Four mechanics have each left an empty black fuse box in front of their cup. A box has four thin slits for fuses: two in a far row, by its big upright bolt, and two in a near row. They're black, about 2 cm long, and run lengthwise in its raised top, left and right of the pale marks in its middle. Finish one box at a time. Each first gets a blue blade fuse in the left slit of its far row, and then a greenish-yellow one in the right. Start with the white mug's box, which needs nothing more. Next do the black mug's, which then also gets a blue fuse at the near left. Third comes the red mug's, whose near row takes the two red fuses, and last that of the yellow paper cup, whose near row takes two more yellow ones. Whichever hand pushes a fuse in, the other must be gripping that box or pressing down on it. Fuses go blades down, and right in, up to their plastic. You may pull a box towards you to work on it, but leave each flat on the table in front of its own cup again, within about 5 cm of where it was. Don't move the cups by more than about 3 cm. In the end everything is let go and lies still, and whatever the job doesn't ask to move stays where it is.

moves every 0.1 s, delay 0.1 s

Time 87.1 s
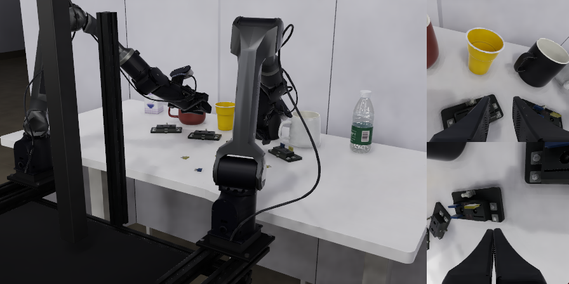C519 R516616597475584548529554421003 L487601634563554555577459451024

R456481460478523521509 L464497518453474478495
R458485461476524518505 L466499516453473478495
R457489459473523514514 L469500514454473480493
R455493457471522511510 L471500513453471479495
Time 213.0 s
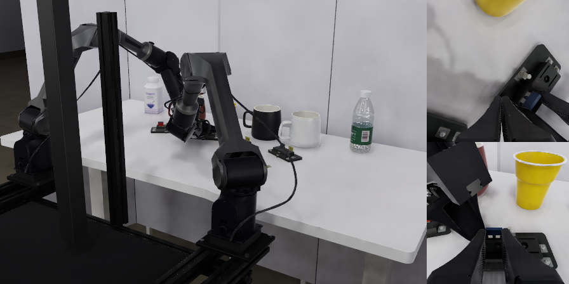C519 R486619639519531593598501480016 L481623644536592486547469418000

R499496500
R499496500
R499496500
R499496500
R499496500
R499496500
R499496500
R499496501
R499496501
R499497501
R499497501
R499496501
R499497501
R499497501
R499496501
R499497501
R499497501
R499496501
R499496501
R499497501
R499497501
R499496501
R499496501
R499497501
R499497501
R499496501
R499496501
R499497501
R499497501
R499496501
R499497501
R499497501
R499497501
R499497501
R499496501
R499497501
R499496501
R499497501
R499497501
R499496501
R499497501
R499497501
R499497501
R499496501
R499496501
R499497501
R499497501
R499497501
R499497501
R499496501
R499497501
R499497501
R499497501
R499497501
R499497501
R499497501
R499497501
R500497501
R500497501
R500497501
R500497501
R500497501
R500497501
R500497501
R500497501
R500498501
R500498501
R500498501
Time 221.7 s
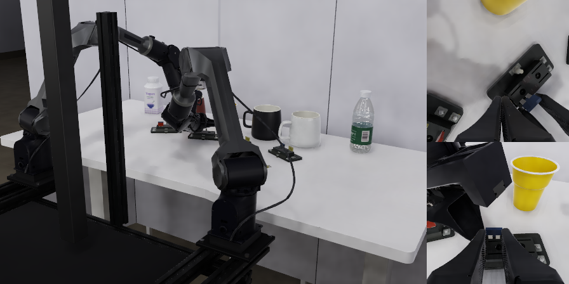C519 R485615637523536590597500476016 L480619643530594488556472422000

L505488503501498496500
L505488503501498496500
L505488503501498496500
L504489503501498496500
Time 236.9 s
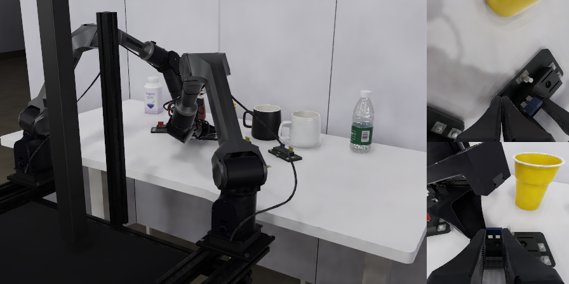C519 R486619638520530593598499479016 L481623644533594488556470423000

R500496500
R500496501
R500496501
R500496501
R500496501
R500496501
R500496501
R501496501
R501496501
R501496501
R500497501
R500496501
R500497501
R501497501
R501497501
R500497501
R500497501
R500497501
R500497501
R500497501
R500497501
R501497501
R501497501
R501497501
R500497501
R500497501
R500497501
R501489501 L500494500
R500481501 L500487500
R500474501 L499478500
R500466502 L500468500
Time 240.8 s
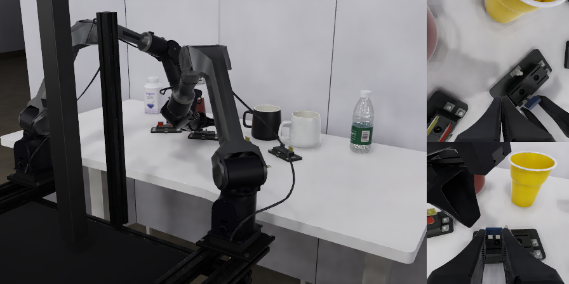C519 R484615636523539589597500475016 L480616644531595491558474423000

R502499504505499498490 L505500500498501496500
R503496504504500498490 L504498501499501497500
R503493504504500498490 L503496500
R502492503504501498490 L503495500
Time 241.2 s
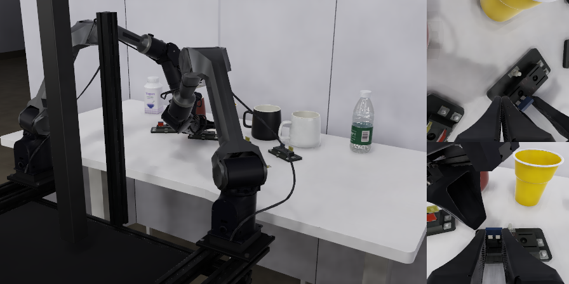C519 R484617637521538590597500477016 L480617644533594490557472423000

R502492503504501498490 L503495501
R502492503504501498490 L503495501
R503492503504501499490 L503495501
R503493503504501499490 L503495500
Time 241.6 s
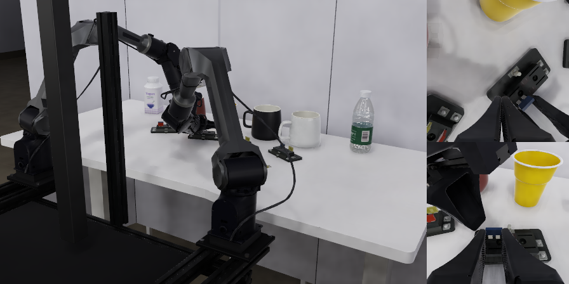C519 R485617637522538590597500477016 L480617644533594490556472422000

R502493503504501499490 L503495500
R502492503504500498490 L502495501
R502492503504500498490 L502496501
R502493503504500498490 L502496501
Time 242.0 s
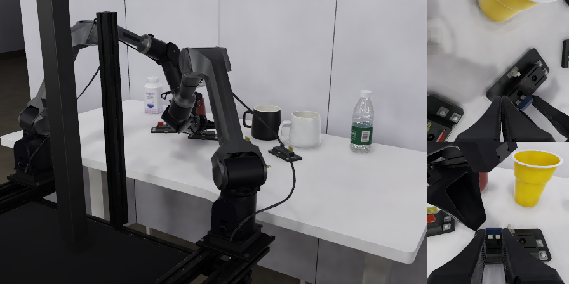C519 R484617637521538590597500477016 L480617644533594489556471422000

R502492503504501498490 L502496501
R502492504504501498490 L502496500
R504496504505500498490 L503503501
R506500505506500497490 L504510502498500499500
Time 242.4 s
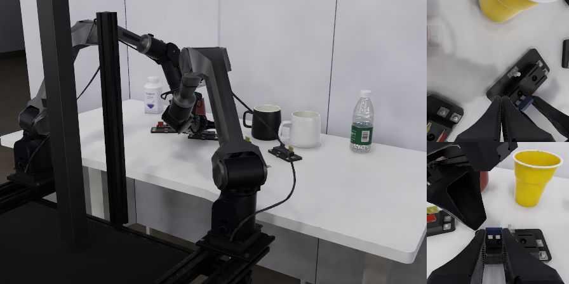C519 R484617637521537590597500477016 L481617644533594490556471422000

R506499505506500498490 L503515502
R505497505505500498490 L502516501
R503494505504500499490 L502511501499500500500
R502493504504500498490 L502507500
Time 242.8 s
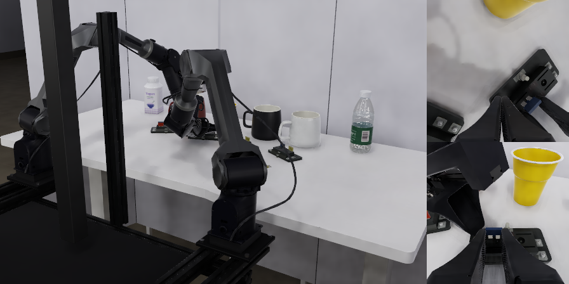C519 R486619637521536591597500477016 L481622644533594488557470423000

R501493504504500498490 L500506499499500501500
R501493504504500499490 L499506498
R501493504504500499490 L497511497498501503500
R501493503504500499490 L495516496498501504500
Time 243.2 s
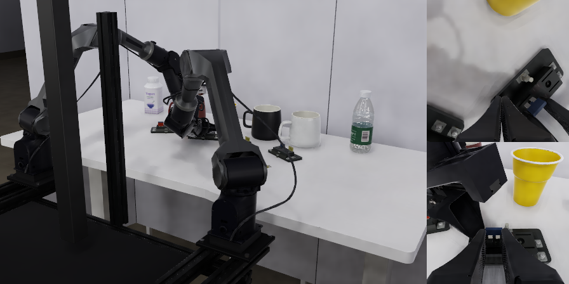C519 R486619637521536591597500478016 L481623644533594488557470423000

R501493503504500499490 L494516496498501504500
R501493503504500498490 L494516496497501504500
R501493503503500498490 L494516496497501504500
R501493503503500498490 L495516496498501504500
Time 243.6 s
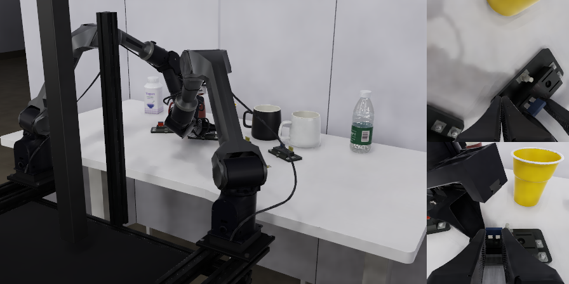C519 R486619637521535591598500478016 L481623644533594488557470423000

R501493503504500498490 L498509498499501502500
R501493503504500499490 L501501500500500500500
R502493503504500499490 L500502500
R502493503503500498490 L500503499
R501493503503501498490 L500503499
R501493503503501498490 L500503499
R502492503503501499490 L500503500
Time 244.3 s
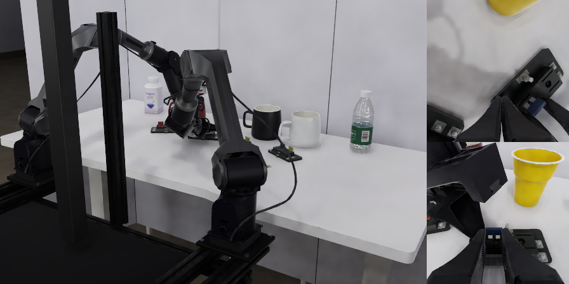C519 R486619637521535591598500478016 L481623644533594488557470423000

R502493503504501499490 L500503500
R502493503504501499490 L500503500
R502493503503501499490 L500503500
R502493503503501499490 L500503500
R502493503503501499490 L500503500
R502493503503501499490 L500503500
R502493503503501499490 L500503500
R501493503503501499490 L500502500
R501493503503501499490 L500502500
R501495504504500499490 L496509498498500502500
R500497504505500499490 L493516496498501504500
R500497504506500499490 L493516496498501504500
R500498504506499499490 L494515496498501504500
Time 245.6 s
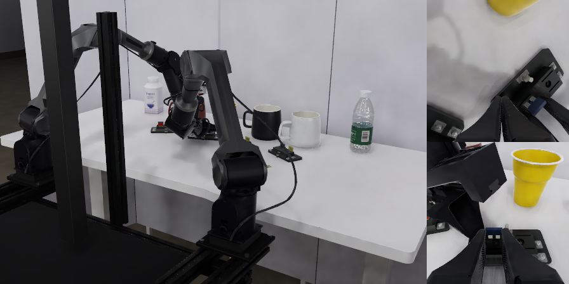C519 R486619638521534592598500478016 L481623644533594488557470423000

R500499504505499499490 L494515496498501504500
R500499503504499499490 L494515496497501504500
R500499502503500499490 L493517496497500504500
R500500502 L492520495497501505500
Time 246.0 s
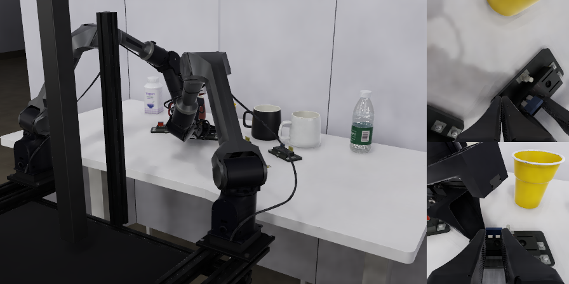C519 R486619638520532593598501479016 L481623644532594487557470423000

L492519495497501505500
L492519495497501505500
L497507497499500502500
L502496500500499499500
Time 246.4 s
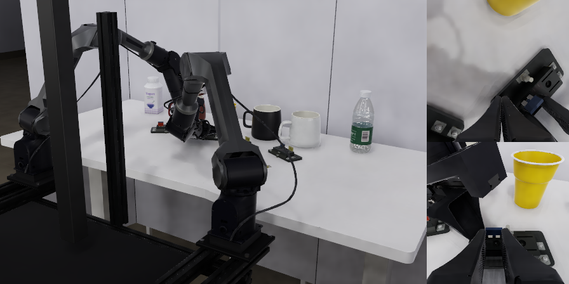C519 R486619638520531593598500478016 L481623644532594487557470423000

L501498500
hold
hold
hold
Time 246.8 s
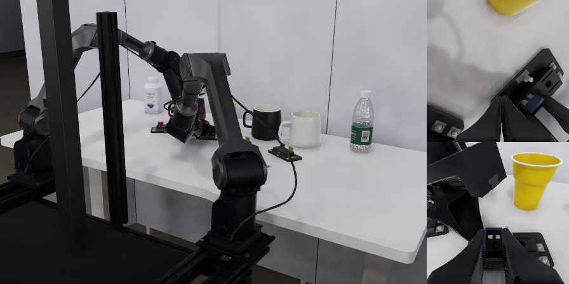C519 R486619639521529593598500478016 L481623644532594487557470423000

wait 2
R499501499 L496509498499501502500
R498502498500499500490 L491519495497501505500
R498503498 L490522494497501506500
R498503498 L489524494497501506500
R499503497 L490523494496501506500
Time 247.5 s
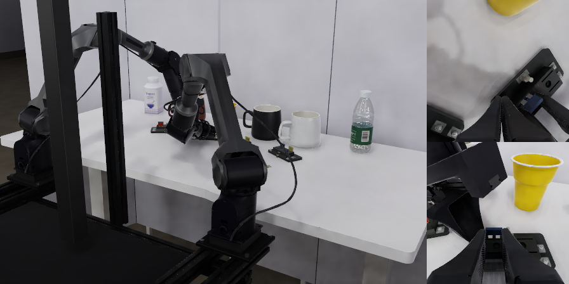C519 R486619639521529594598500478016 L481623644532594487557470423000

R499504497 L490523494496501506500
R499503497 L496509497498500502500
R499503497 L502495500500500499500
R499503497 L502497499
R499503497
R499503497
R499503497
R499503497
R499503497
R499503498
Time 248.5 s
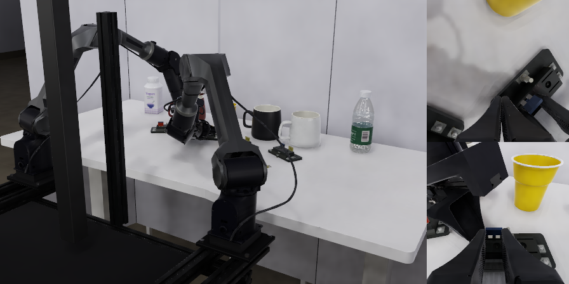C519 R486619639520528594598500479016 L481623644532594487557470423000

R499503498
R499503498
R499503498
R499503498
R499503498
R499503498
R499503498
R499502499
R499502499
R500502499
R499502499
R500503499
R499502499
R499502499
R499502499
R499502499
R499502499 L496510498499500502500
R499502499 L491520495498501505500
R499503499 L488525494497501506500
R499504499499499501490 L486530492496501508500
R499503499 L487529492496501507500
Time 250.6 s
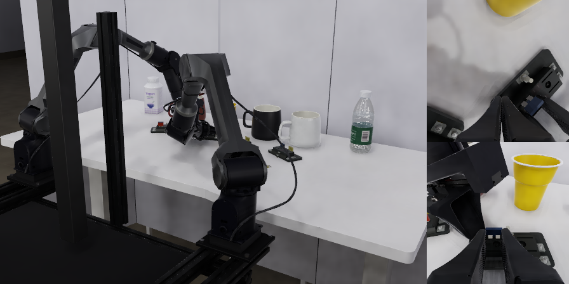C519 R486619638520528594598500479016 L481623644532594487557470423000

R499503499 L487528492496501507500
R499503499 L494512497498500503500
R499503500 L502495500501499498500
R499503500 L501497500
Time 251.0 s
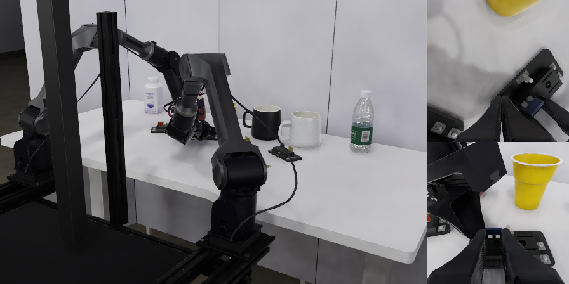C519 R486619638520528594598501479016 L481623644532594487557470423000

R499503500
R499503500
R499502500
R500502500
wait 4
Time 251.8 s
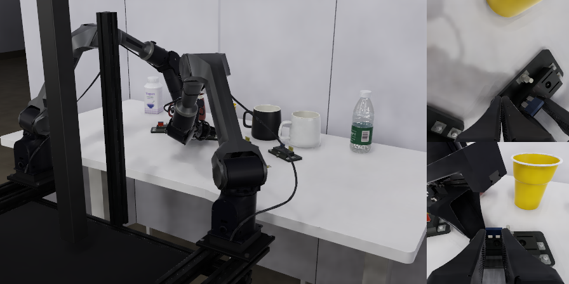C519 R486619638520528594598501479016 L481623644533594488557470423000

hold
R500502500497500500490 L496510497498501503500
R500503501495500500490 L491520494497501506500
R500505501495500500490 L489525493496501507500
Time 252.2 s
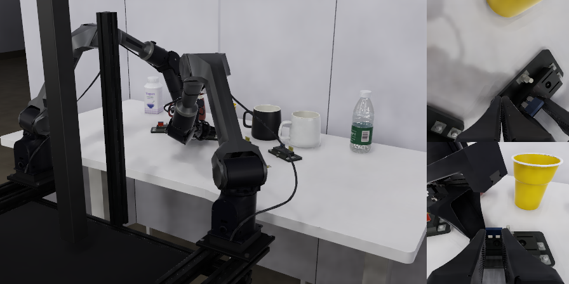C519 R486619638520529594598500480016 L481623644533594488557470423000

R500505501497501501490 L486530492495501508500
R500505501 L487529492495502508500
R500505501 L487528492495502508500
R500505501 L495511496497501503500
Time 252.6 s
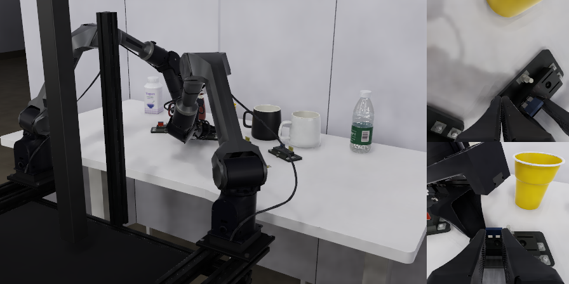C519 R486619638520530593598499479016 L481623644533594488557470423000

R500505501 L503495500500500499500
R500505501 L502497500
R500504501
R500504500
R500504500
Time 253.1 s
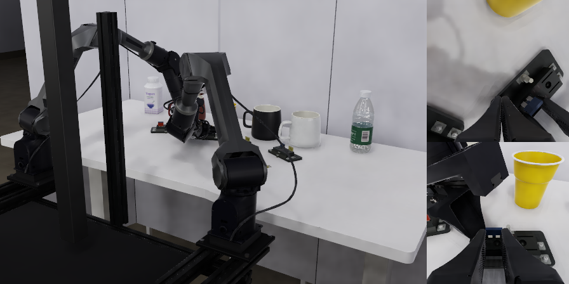C519 R486619638520531593598501478016 L481623644533594488557470423000

R500504500
R500504500
R500504500
R500504500
R500504500
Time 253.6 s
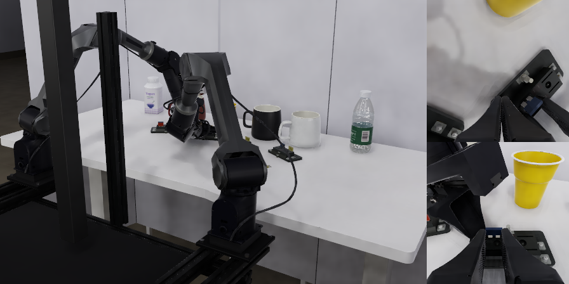C519 R486619638520531593598501478016 L481623644533594488557470423000

R500503500
R500504500
R500504500
R499504500
R500503500499499499514 L496510497499500502500
R500503500499499499507 L491520495497501505500
R499503499 L489525494496501506500
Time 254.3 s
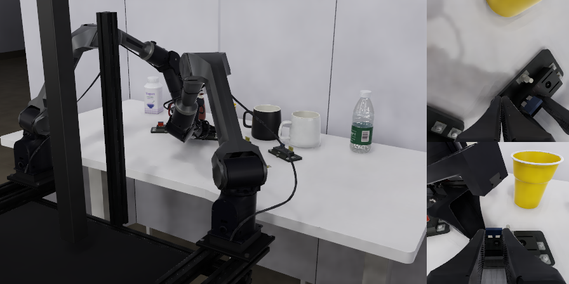C519 R486619638521531593597501478024 L481623644532594488557470423000

R498502498 L486530492495501508500
R499502498 L495512496498500503500
R498502498 L503495499500499498500
R499502498 L502498499
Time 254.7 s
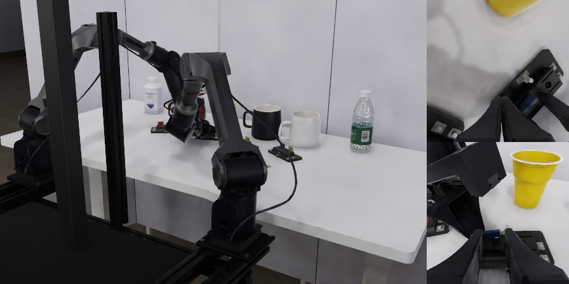C519 R486619638521531593598501478023 L481623644532594488557470423000

R499502498
R498502498
R499502498
R499502498
R498502498
R499502498
R499502498
R499502498
R499502498
R499502498
R499502498
R499502498
R497494491 L495510498499501503500
R496484485 L491520495498501506500
